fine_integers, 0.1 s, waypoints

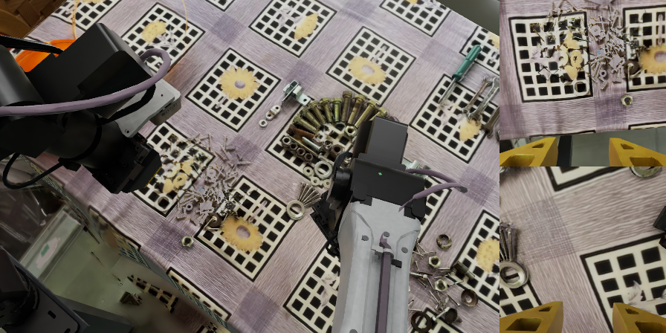R 366 -92 74, 9 3 -100, -33 -94 -6, 27. L 250 167 192, 29 -6 -96, -5 -100 4, 28. Camera 154 -91 749, 29 23 -93, 61 -79 0
36594,-9198,7354,-30455,5210,-1264,2660,24975,16724,19223,30576,-718,4547,2850

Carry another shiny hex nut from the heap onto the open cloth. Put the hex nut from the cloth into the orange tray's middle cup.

37648,-12638,7333,-30587,4582,-1197,2648,24405,14894,16090,30720,-62,4770,2770
